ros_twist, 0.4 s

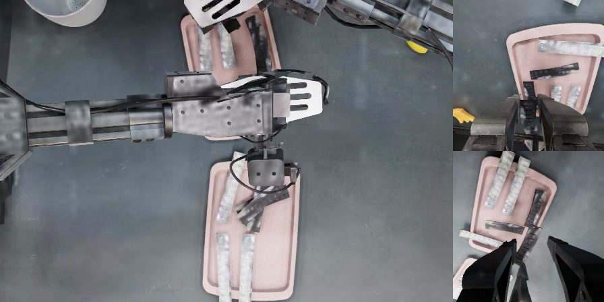R 220 -14 146, 0 -1 -100, 57 -82 1, 35. L 127 -41 91, 29 -6 -95, -8 99 -9, 19. Camera -8 -11 854, 5 3 -100, 2 -100 -3

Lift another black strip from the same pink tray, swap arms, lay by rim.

right_twist: {linear: {x: -0.001, y: 0.020, z: -0.061}, angular: {x: -0.01, y: 0.01, z: 0.74}}
right_gripper: {position: 0.034}
left_twist: {linear: {x: 0.076, y: -0.004, z: -0.079}, angular: {x: -0.04, y: 0.03, z: 0.13}}
left_gripper: {position: 0.014}
